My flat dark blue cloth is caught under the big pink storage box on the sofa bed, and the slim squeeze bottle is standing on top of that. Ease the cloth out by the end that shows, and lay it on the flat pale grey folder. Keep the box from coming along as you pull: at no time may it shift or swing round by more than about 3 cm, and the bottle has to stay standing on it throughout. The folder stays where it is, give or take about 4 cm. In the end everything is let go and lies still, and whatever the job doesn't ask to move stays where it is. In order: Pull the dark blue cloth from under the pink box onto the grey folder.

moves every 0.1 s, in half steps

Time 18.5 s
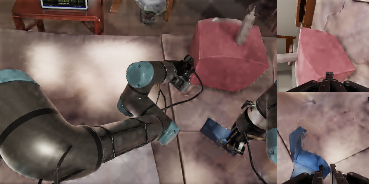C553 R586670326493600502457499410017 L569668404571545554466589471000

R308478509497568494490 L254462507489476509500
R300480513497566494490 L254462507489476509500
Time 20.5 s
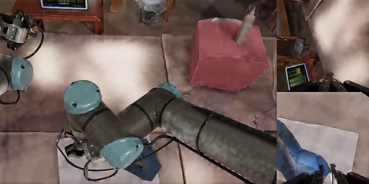C553 R482685319500600501411500455016 L424646410529569566473572436000

R410614476 L415484503496492504500
R416616479 L450490502
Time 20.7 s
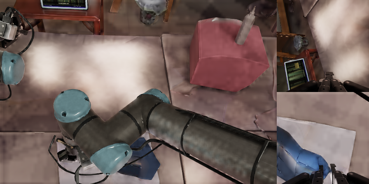C553 R476692317500600501411500455016 L418645410527571565473571435000

R427608482 L474494502
R437600482 L488496501
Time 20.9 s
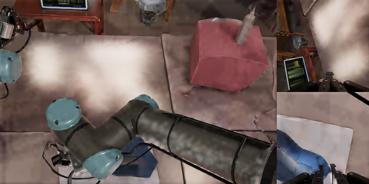C553 R472698316500600501411500455016 L416645410526571565474571434000

R451578488 L496496502
R463560489 L498498500
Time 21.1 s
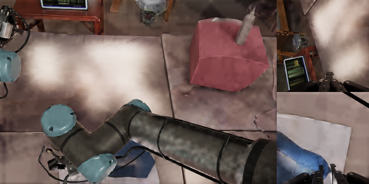C553 R469704315500600501411500455016 L416645410526571565474570434000

R476540494
R486524495
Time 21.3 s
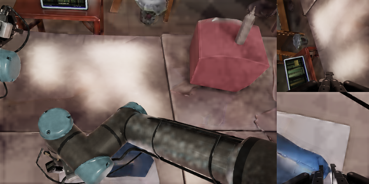C553 R467706315500600501411500455016 L416645410526571565474571434000

R492514497
R496506498
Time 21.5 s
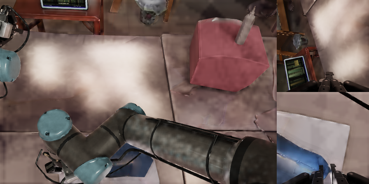C553 R466707315500600501411500455016 L416645410526571565474571434000

R498504500
hold
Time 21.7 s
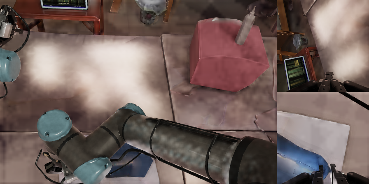C553 R466707315500600501411500455016 L416645410526571566474571434000

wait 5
R500508500
R500516500
R500514500498500500535
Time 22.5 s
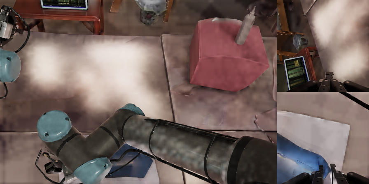C553 R466708315500600501411500455016 L416645410526571566474571434000

R500512498498500500535
R502508498498500500535
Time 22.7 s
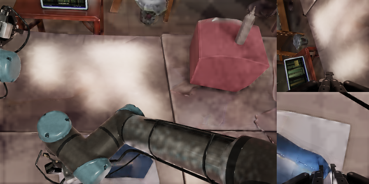C553 R466709315500600501411500455021 L416645410526571566474571434000

R502506498500500500535
R502504498500500500524
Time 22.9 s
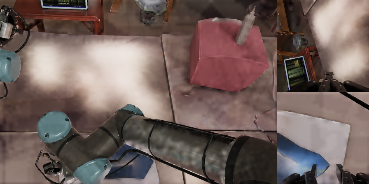C553 R466709315500600500411500455047 L416645410526571566474571434000

R502502500500500500508
hold
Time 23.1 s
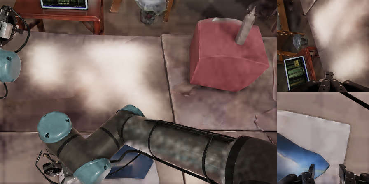C553 R466709315500600500411500455051 L416645410526571566474571434000

hold
hold
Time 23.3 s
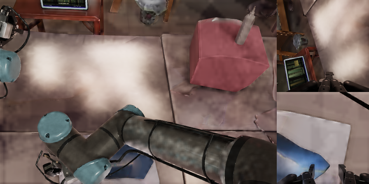C553 R466709315500600500411500455051 L416645410526571565474571434000

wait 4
R500498498
R500496498
R500480500
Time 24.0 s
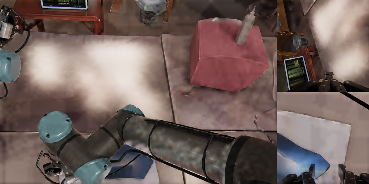C553 R466709315500600500411500455051 L416645410526571565474571434000

R498464500
R500428502
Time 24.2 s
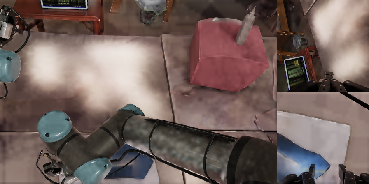C553 R466708315500600500411500455051 L416645410526571565474571434000

R502396502
R519368508
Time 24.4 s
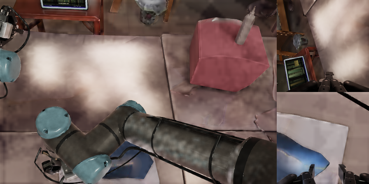C553 R467703315500600500411500455051 L416645410526571565474571434000

R537350515
R558342523
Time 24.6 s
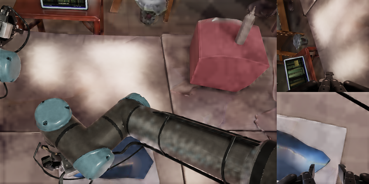C553 R468694315500600500411500455051 L416645410526571565474571434000

R576342529
R582352529
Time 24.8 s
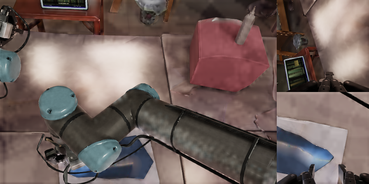C553 R473685317500600500411500455051 L416645410526571565474571434000

R584362529
R568390524
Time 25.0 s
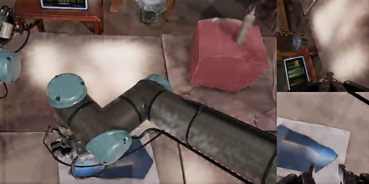C553 R478676319500600500411500455051 L416645410526571565474571434000

R555414519
R535444513
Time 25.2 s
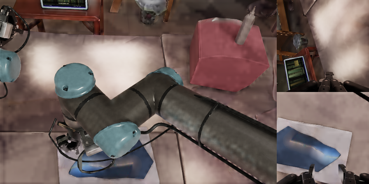C553 R481671320500600500411500455051 L416645410526571565474571434000

R521466508
R510480505
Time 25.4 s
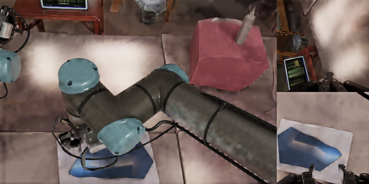C553 R483669321500600500411500455051 L416645410526571565474571434000

R504488502
R502492502
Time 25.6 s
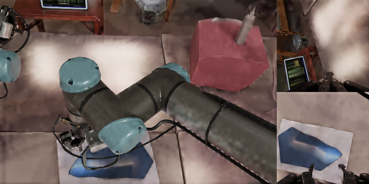C553 R483668321500600500411500455051 L416645410526571565474571434000

R500494502
R500496500
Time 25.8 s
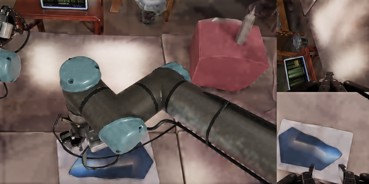C553 R483668321500600500411500455051 L416645410526571565474571434000

hold
hold
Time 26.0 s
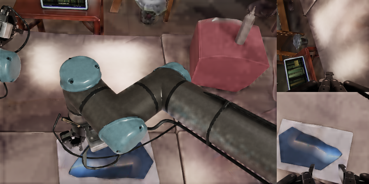C553 R483667321500600500411500455051 L416645410526571565474571434000

hold
hold
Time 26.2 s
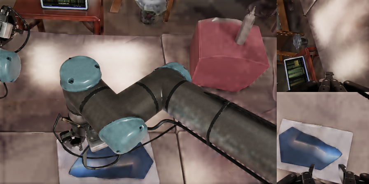C553 R483667321500600500411500455051 L416645410526571565474571434000

hold
hold
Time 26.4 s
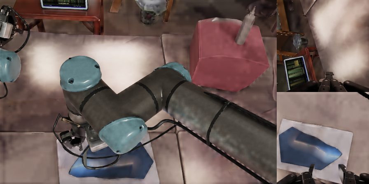C553 R483667321500600500411500455051 L416645410526571565474571434000

hold
hold
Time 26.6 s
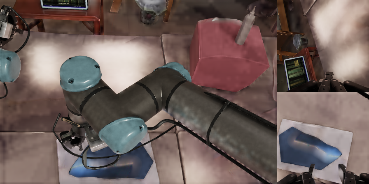C553 R483667321500600500411500455051 L416645410526571565474571434000

hold
hold
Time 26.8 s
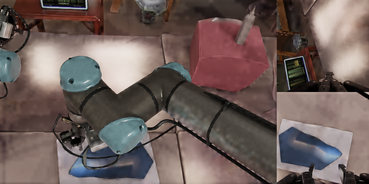C553 R483667321500600500411500455051 L416645410526571565474571434000

hold
hold
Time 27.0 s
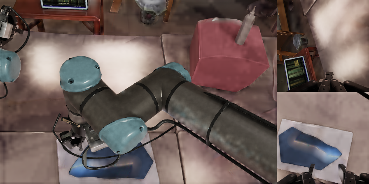C553 R483667321500600500411500455051 L416645410526571566474571434000

hold
hold
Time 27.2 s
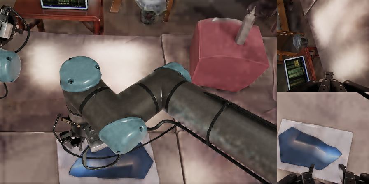C553 R483667321500600500411500455051 L416645410526571566474571434000

done
